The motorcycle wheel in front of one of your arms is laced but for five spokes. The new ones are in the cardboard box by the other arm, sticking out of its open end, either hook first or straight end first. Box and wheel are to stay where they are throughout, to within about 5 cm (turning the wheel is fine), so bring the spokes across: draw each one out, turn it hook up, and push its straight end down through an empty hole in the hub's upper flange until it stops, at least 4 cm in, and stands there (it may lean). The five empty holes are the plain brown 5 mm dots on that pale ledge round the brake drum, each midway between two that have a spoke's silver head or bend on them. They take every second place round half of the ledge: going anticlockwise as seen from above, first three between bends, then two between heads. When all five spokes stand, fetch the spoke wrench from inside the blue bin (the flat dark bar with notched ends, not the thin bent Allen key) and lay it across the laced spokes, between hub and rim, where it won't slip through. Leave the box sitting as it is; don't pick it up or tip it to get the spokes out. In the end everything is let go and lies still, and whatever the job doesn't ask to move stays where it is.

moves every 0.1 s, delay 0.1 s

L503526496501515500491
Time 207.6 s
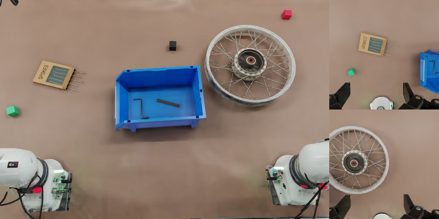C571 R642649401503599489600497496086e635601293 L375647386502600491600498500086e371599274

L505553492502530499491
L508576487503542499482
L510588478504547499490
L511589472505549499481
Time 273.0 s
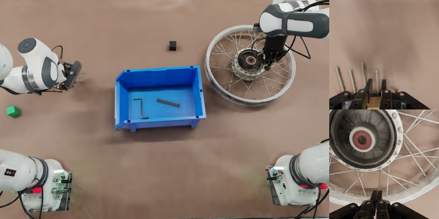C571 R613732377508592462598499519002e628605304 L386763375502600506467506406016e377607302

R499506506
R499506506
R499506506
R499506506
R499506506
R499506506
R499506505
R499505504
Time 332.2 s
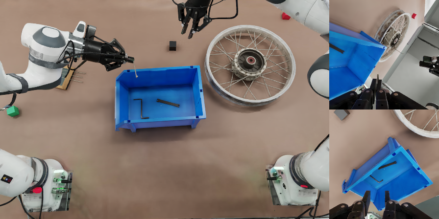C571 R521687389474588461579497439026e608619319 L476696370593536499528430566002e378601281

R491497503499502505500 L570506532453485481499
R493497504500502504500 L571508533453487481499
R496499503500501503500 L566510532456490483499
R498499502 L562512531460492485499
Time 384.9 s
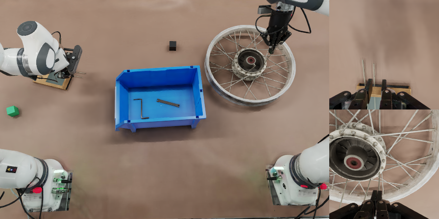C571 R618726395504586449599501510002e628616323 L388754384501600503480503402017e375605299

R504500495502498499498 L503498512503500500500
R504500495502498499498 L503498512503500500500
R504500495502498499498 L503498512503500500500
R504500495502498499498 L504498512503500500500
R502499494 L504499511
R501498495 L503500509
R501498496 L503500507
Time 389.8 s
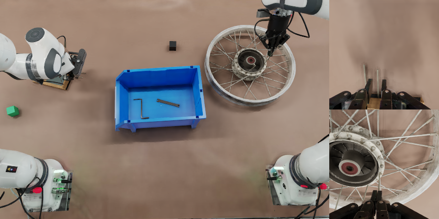C571 R619731395506587451599500512002e628616323 L390763387501600506480506402017e376610309

R500499498
R500499498
R500499498
hold
hold
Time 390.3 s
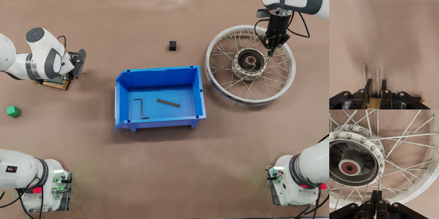C571 R619731394506587451599500512002e628616323 L390763387501600506480506402017e376610309

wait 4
R500501500
R501501499
R501502497
R501502496
R501503495
R502503494
R502504494
R502504493
R502504492
R502504492
R502505491
R502505491
R502505490
R502505489
R502505488
R502505488
R502505487
R502505486
R502504485
R503504485
R503503484
R503503484
R503503484
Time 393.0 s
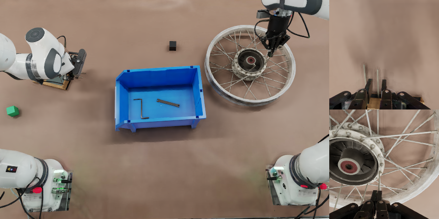C571 R619731393506586450599500512002e628616323 L390763387501600506480506402017e376610309

R502503485
R502502486
R502502486
R502502486
R500500500
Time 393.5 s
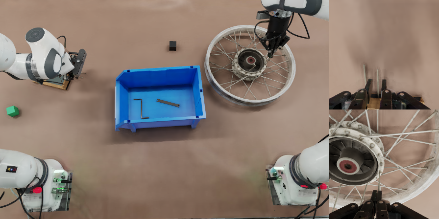C571 R619732393506586450599500512002e628616323 L390763387501600506480506402017e376610309

hold
hold
hold
hold
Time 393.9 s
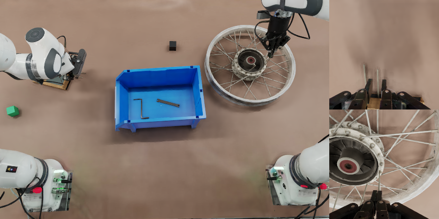C571 R619731393506587450599500512002e629616322 L390763387501600506480506402017e376610309

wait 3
R500503500
R500504500
R500506500
R500508500
R500511500
R500514501
R500515501
R500516501
R500516501
R500514501
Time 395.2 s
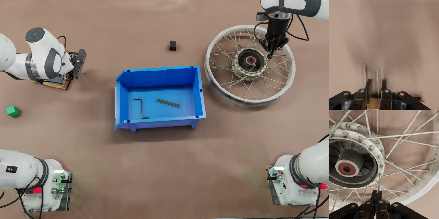C571 R619734393506587450599500512002e628617323 L390763387501600506480506402017e376610309

R500514501 L500502500
R501514501 L500505500
R501514501 L500506501
R501514501 L500507501
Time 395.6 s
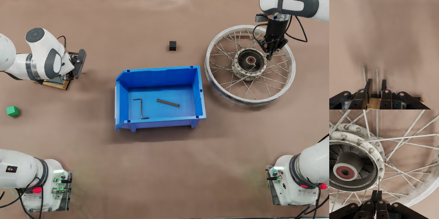C571 R619737393506587450599500512002e628618324 L389764386501600506480506402017e376610309

R501515501 L500508501
R501514500 L500508502
R501515500 L500508502
R501515500 L500508502
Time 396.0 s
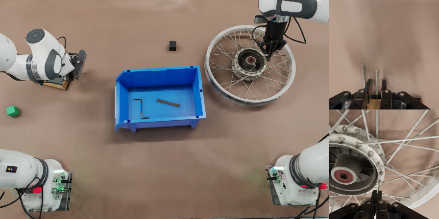C571 R619739393506587450599500512002e628618325 L389765386501600506480506402017e377611309

R501514500 L501507502
R501511500 L501507502
R501509500 L501507503
R501507500 L501507503
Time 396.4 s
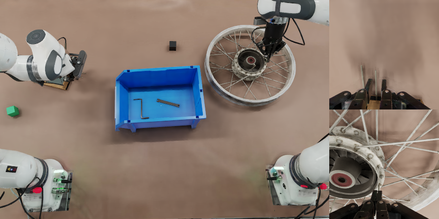C571 R619741393506587450599500512002e628619326 L389765386501600506480506402017e377611310

R501506500 L501508503
R501506500 L501508502
R501504500 L501508502
R501502500 L501508502
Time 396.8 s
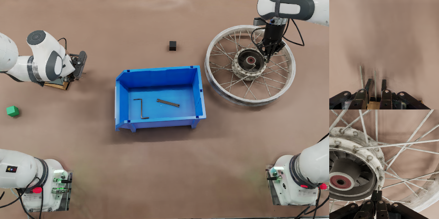C571 R619742393506587450599500512002e628619326 L389766386501600506480506402017e377611311

L501509502
L501509501
L501509501
L501509501
L500500500
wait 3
R500501500 L500500501
R500503500 L501500502
R500503500 L501500502
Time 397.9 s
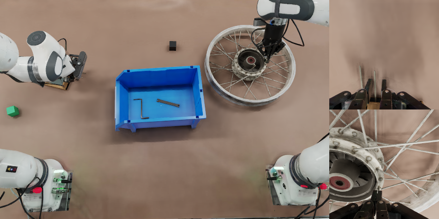C571 R619743393506587450599500512002e628620326 L389767386501600506480506402017e377612311

R500504500 L502500502
R500504500500500500524 L503500502500500500484
R500504500500500500524 L503500502500500500484
R500504500500500500524 L503500502500500500484
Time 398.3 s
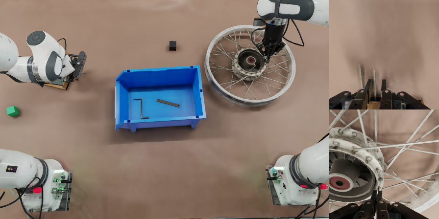C571 R619743393506587450599500512015e628620326 L389767386501600506481506402002e376612311

R500503500500500500511 L503500502
R500502500 L503500502
L503500502
L502500502
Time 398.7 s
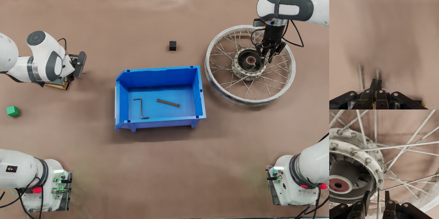C571 R619744393506587450599500512026e628620327 L389767386501600506480506402002e377612311

L502500502
L501500502
L501500502
L501500502
L502499502
L503498502
L505498500500500499499
L507498499
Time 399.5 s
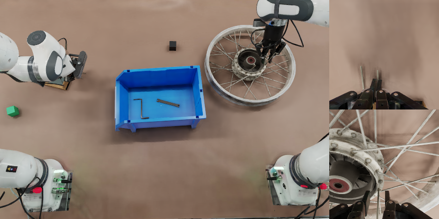C571 R619744393506587450599500512026e628620327 L390766387501600507480507402002e377612311

L509499498
L509499498499499498499
L506499498
L503499499
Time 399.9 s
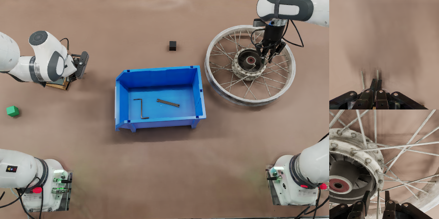C571 R619744393506587450599500512026e628620327 L392766386502600506479507402002e377612311

hold
hold
hold
L502499499
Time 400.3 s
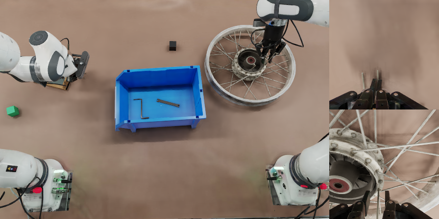C571 R619744393506587450599500512026e628620327 L392766386502600507480507402002e377612311

L505498498
R499491507 L511499496
R498482515 L518499494
R497469520 L524499493
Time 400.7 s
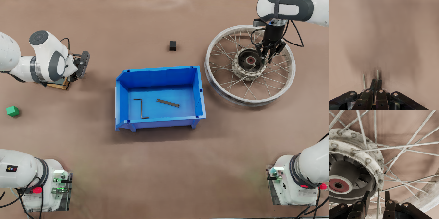C571 R619743394506587451599500512026e628620327 L394766386503600507480507402002e377612311

R497460521 L528499492
R498448518 L530499491499500499499
R498440514 L530499491
R494436509 L530499491
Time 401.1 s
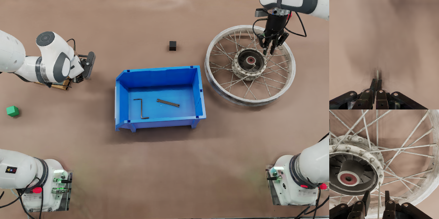C571 R619730400506587451599500512026e628619326 L403766384504600506480507402002e380612310

R491435506 L531499491
R475444502 L533499491
R461454499 L534499492
R442466495498503500500 L533499492
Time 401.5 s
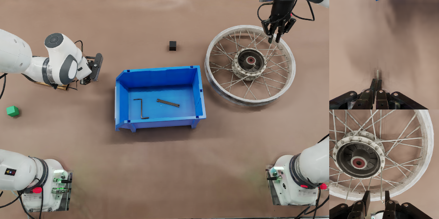C571 R615712402507588452599499514026e627617323 L412765381505600505481506402002e383612310

R429475492498506501500 L531500493
R421479491497511501500 L529500494
R421480492497516502500 L529501494
R422479494497520502500 L520486497499495499499
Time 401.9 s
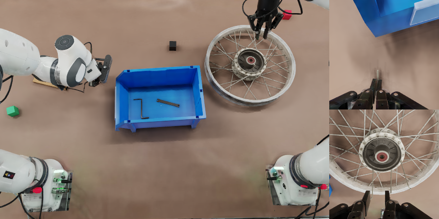C571 R594705399505588452600498508026e623616321 L423765379506600505481507402002e386611308

R424479496497523502500 L511470499497491497499
R424479497497524502500 L503450500494478492499
R423480497496524502500 L499433499491467487499
R422480497496524502500 L499423497489459483499
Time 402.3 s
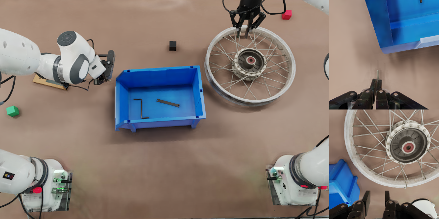C571 R573699396494588453599499486026e619617321 L427756380513599502500502400002e384608303

R421481498497524502500 L499420495487455481499
R420481499497524502500 L504424493484453480499
R419481500497524502500 L509430492482452480499
R420481500497524502500 L516439493480453479499
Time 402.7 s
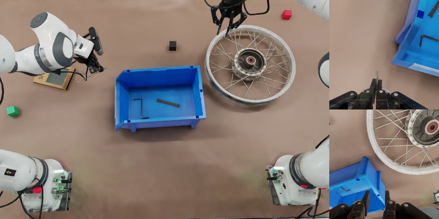C571 R551693394484588455593499464026e615617320 L429733380534594499545483412002e379602289

R420481500497524503500 L521445495478454479499
R426483498497522503500 L526451497475456479499
R432485496497519503500 L529454499473457478499
R444488492497515503500 L534457500470458478499
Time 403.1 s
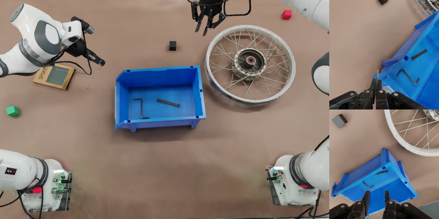C571 R530688392475588461584500446026e610618319 L437718379555583499571452449002e376600281

R453491489496512503500 L537460501468460478499
R468494492496508502500 L542464501465462478499
R480496496496506502500 L546467502463464478499
R488497500496504503500 L552472502461467478499
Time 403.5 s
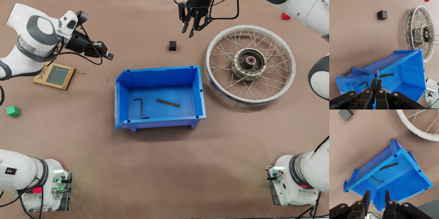C571 R521687389473589462580500440026e608618317 L450707379574567500567426500002e376600280

R491497502497504503500 L558477502459470478499
R491497502497504503500 L564483504456473478499
R492497501496503503500 L568489506454475478499
R492497501496503503500 L571493508452478479499
